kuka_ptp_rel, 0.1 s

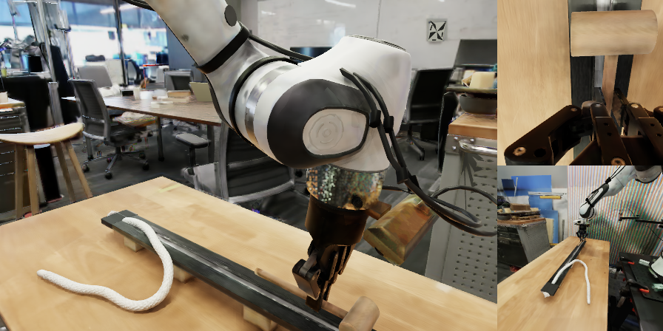R joints -40 42 16 -100 -5 136 -113, 592 -256 97, -1 14 -99, -100 0 1, 11. Camera 222 -454 430, 71 63 -31, 66 -75 -1

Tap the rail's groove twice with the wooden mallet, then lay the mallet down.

PTP_REL {A1 0.05, A2 0.40, A3 -0.06, A4 0.16, A5 -0.03, A6 0.22, A7 -0.11}
GRIP(0.1)
